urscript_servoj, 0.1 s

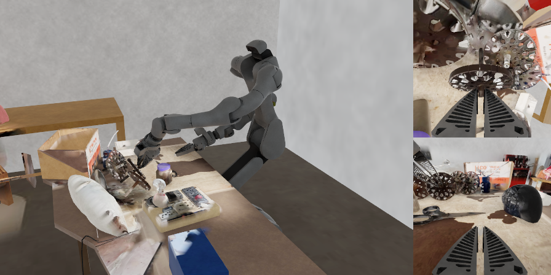R joints -123 3 -10 -123 -7 -1 -9, 257 -168 37, 93 -3 -36, -4 -100 0, 11. L joints 7 31 71 -57 -155 37 46, 514 18 84, 24 -53 -81, 43 -70 58, 13. Base. Camera 824 1754 868, -34 -88 -34, -93 36 0
servoj([-2.1478, 0.0493, -0.1822, -2.1425, -0.1219, -0.0238, -0.1598]) # right
rq_move(231) # right
servoj([0.1290, 0.5382, 1.2329, -0.9919, -2.7106, 0.6490, 0.7981]) # left
rq_move(228) # left
set_base([0.000, 0.000, 0.0000])

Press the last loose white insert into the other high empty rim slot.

servoj([-2.1274, 0.0408, -0.1430, -2.2999, -0.0592, -0.2844, -0.0575]) # right
rq_move(239) # right
rq_move(255) # left
set_base([0.000, 0.000, -0.0003])
